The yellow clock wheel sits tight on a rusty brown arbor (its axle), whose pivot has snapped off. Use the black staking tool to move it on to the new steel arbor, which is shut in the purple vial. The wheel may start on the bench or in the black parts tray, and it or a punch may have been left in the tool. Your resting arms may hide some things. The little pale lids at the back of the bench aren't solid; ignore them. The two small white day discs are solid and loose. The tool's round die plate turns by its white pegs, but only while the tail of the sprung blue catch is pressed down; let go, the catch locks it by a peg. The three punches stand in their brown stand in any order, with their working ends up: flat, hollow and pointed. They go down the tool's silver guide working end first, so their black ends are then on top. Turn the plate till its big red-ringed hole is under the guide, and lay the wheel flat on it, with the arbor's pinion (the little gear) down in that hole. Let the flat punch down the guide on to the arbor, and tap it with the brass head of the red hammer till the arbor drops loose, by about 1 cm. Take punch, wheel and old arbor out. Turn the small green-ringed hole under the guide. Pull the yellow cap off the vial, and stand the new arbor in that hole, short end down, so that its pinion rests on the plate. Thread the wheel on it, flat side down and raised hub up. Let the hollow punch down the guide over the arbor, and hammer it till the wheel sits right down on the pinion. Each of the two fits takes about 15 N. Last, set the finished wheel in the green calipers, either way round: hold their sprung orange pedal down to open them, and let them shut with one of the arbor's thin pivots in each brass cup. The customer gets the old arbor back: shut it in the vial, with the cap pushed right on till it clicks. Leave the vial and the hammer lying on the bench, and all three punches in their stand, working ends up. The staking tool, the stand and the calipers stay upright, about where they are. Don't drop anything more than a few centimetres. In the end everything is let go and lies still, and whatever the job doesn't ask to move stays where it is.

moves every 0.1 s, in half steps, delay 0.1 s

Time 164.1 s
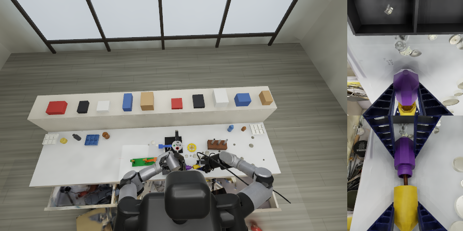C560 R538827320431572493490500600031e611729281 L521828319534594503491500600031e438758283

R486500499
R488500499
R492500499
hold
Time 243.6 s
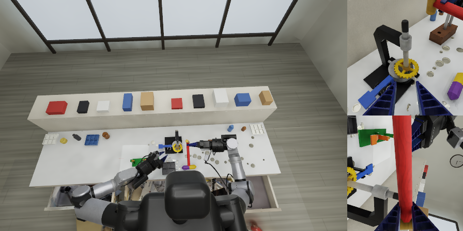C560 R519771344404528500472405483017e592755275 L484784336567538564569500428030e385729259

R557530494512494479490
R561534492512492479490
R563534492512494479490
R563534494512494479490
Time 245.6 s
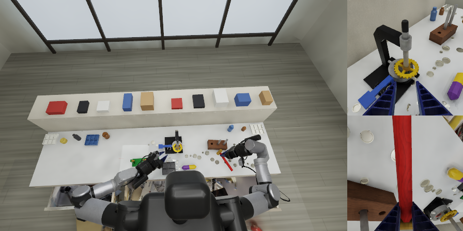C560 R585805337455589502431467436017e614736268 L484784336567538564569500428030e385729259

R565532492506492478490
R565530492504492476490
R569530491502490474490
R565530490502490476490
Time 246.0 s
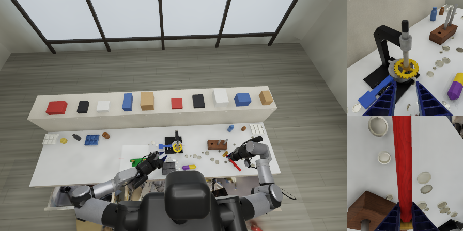C560 R599811335471596503432481430017e615734267 L484784336567538564569500428030e385729259

R565530490500490476490
R567530491500490476490
R563526494500490476490
R550526495499492480490
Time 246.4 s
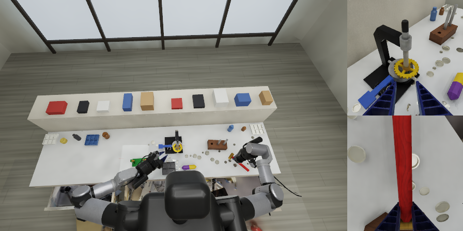C560 R612817333488599502435493424017e616733267 L484784336567538564569500428030e385729259

R538526497499494486490
R530524496497496488490
R524522498499496490490
R514514501500496494490
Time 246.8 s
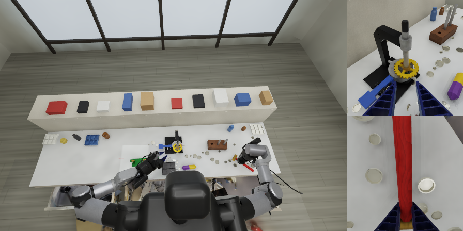C560 R620823333498600500438499421017e615733268 L484784336567538564569500428030e385729259

R506514500
R502514502
R502514500
R504512500
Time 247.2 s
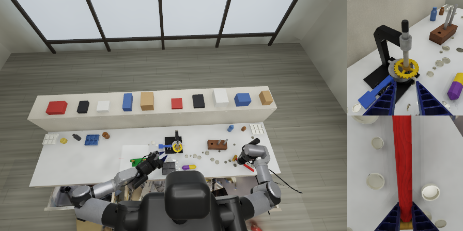C560 R621825333500600500439500421017e614735269 L484784336567538564569500428030e385729259

R502512500
R502512502
R502512502
R502508502
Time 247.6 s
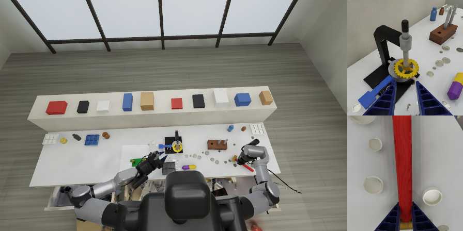C560 R621828333500600500439500421017e614736269 L484784336567538564569500428030e385729259

R502504500
hold
hold
hold
R502500500500500500518
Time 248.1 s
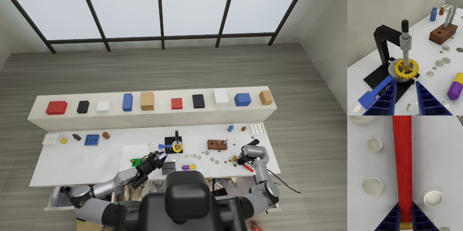C560 R621828333500600500439500421017e613736270 L484784336567538564569500428030e385729259

R502500500500500500518
R500500500500500500513
hold
hold
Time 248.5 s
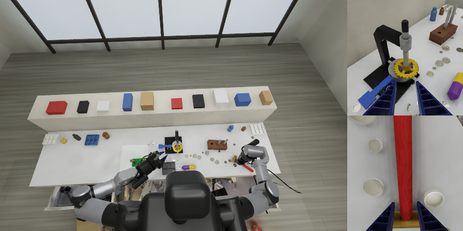C560 R621828333500600500439500421033e614735270 L484784336567538564569500428030e385729259

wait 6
R498460502500502500500
R496418504502504500500
R477438520516512499500
R452482531526520500500
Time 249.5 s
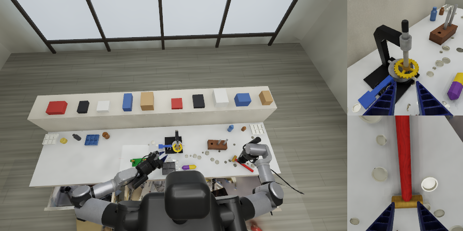C560 R620819334500600504436503423033e616732267 L484784336567538564569500428030e385729259

R438498528528516502500
R436492530528514504500
R451494519520510503500
R451490519520508503500
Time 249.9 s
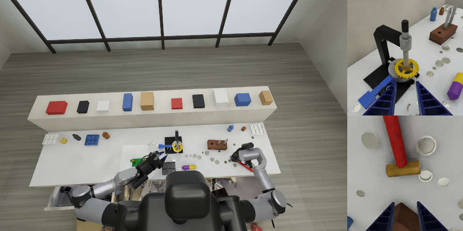C560 R608817341500597523426516434033e617735258 L484784336567538564569500428030e385729259

R442486524524510504500
R443490518522506506500e480538471
R443488516522504508500e476540468
R438484520524506508500
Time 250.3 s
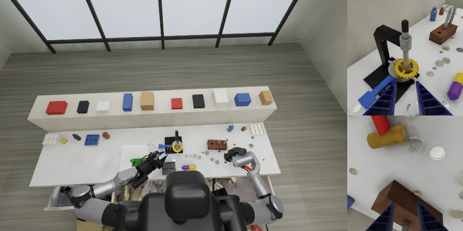C560 R597814346499592539422524442033e614741252 L484784336567538564569500428030e385729259

R438484520522506508500
R437486516521504510500
R433484515523502512500
R435486512523500512500
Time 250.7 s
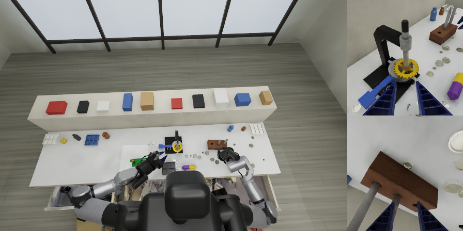C560 R584810351495584554418528450033e609748246 L484784336567538564569500428030e385729259

R437486510521500512500e456538467
R435486510521498513500e452540469
R437482512521498513500
R439482508521498513500
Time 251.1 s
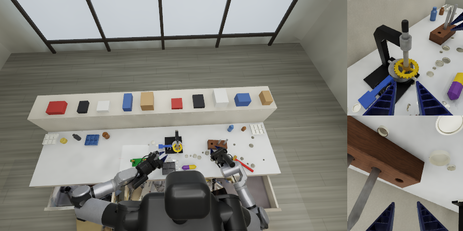C560 R570807354488573568416529454033e600756240 L484784336567538564569500428030e385729259

R431482507521494515500
R444488504517494513500
R446488504517494515500
R438486502521492517500
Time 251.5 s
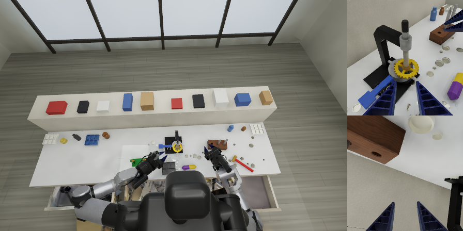C560 R557802356478559577415526455033e594759235 L484784336567538564569500428030e385729259

R448492500515492515500
R448492498513490517500
R440482500519486519500e507498509
R454490499513490513500e505498508
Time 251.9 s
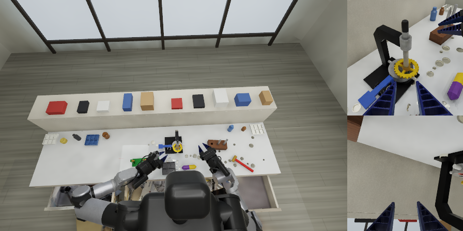C560 R545798357465544583415521452033e594759235 L484784336567538564569500428030e385729259

R456490499511488515500
R438480498519482521500
R460494497511488513500
R462498493507484513500
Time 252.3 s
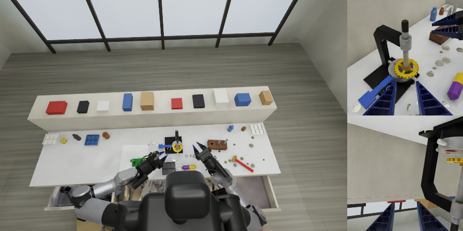C560 R534794356452529583417516446033e600756242 L484784336567538564569500428030e385729259

R448482494513478521500
R444484492513474521500
R447486490513472521500
R455486491513470519500
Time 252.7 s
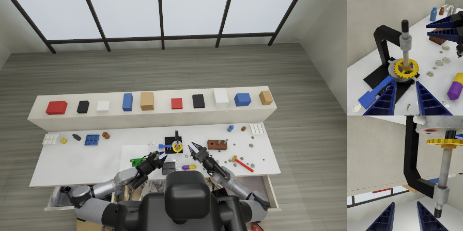C560 R524789355436512576424508435033e605751256 L484784336567538564569500428030e385729259

R461488489509472515500
R478496494506482506500
R478492494505480510500
R471486490505470516500
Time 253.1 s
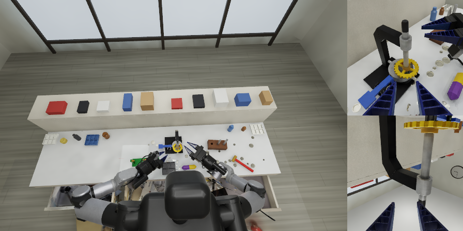C560 R516786353423500564436504423033e603748269 L484784336567538564569500428030e385729259

R471484490505466516500
R477486490505468514500
R488496497504482506500
R498504502
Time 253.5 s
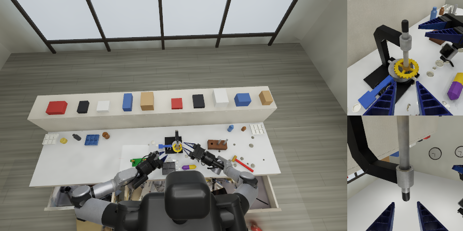C560 R511782351412488545455500411033e597749280 L484784336567538564569500428030e385729259

hold
hold
hold
R483500507500500500494
R471498514500500500494
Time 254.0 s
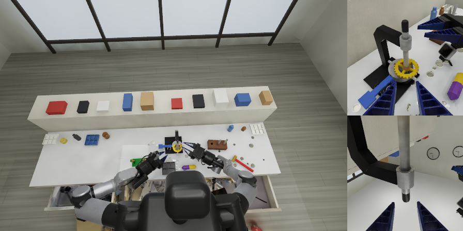C560 R510783351411488544456500410032e595749281 L484784336567538564569500428030e385729259

R469494516
R477496514
R485498509
R489498509
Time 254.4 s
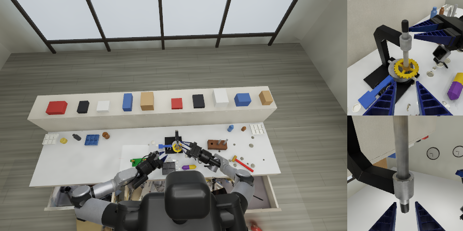C560 R505782353411488544456500410028e592750283 L484784336567538564569500428030e385729259

R489498509
R489498509
R491498507
R491498507
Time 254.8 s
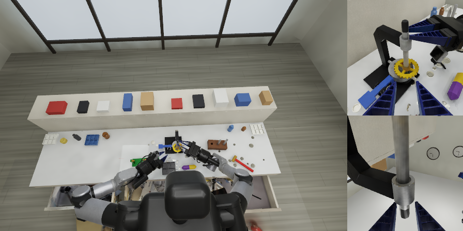C560 R502782354411488544456500410028e591750284 L484784336567538564569500428030e385729259

R489498507
R491498507
R498500506
R500500504
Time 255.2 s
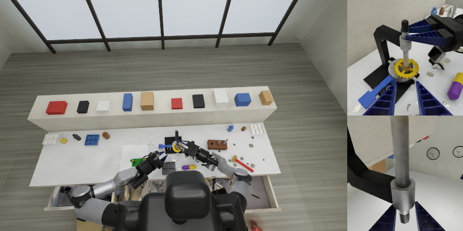C560 R501781355411488544456500410028e590750284 L484784336567538564569500428030e385729259

hold
hold
R500500502500500500472
R500500502500500500472
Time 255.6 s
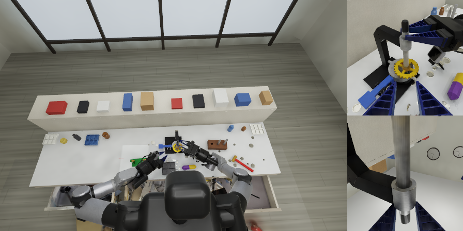C560 R501781355411488544456500410021e590750284 L484784336567538564569500428030e385729259

R500500500500500500486
R500500500500500500486
R500500500500500500486
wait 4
R500480500 L515524513498496500528
R500462500 L528546524498490502528
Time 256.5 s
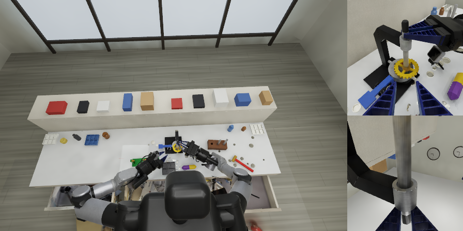C560 R501781356411488544456500410015e590750284 L484785336566538565570500428036e386730259

R500458500 L531546522498490502515
R500448500 L529544522498492502530
R502436500 L528546524498490504529
R502436498 L527542522498490502515
